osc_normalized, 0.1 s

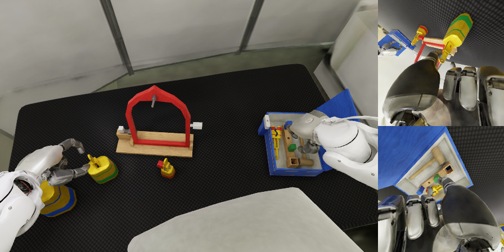R 402 -366 87, -3 -26 -96, -100 9 0, 27, tips -44 -78 199, -39 -110 198, -20 -77 99, -1 -80 93, 17 -86 82. L 469 281 147, 15 -48 -87, 96 29 0, 37, tips -48 73 198, -46 120 198, -21 76 101, -1 78 95, 16 83 83. Camera 176 45 780, 46 -11 -88, -23 -97 0

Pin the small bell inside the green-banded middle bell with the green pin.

[0.003, 0.002, -0.066, 0.011, -0.010, -0.001, 0.37, 0.000, 0.000, 0.000, 0.000, 0.000, 0.000, 0.000, 0.000, 0.000, 0.000, 0.000, 0.000, 0.000, 0.000, 0.000, 0.010, -0.033, -0.056, 0.001, 0.008, -0.014, 0.15, 0.000, 0.000, 0.000, 0.000, 0.000, 0.000, 0.000, 0.000, 0.000, 0.000, 0.000, 0.000, 0.000, 0.000, 0.000]
